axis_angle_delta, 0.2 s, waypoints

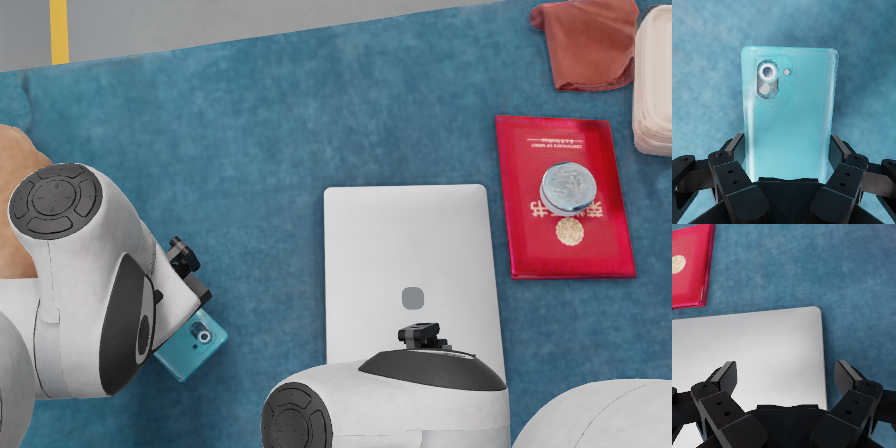R 247 -120 72, 14 -48 -86, -96 13 -23, 85. L 390 189 65, -1 0 -100, -61 79 0, 71. Camera 148 17 905, 35 -6 -94, -16 -99 0

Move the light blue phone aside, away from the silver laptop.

right position: 0.0 0.0 0.0; gripper: 8.5
left position: -1.8 2.6 0.3; rotation: -0.52 -0.85 -0.08 0.2; gripper: 3.1
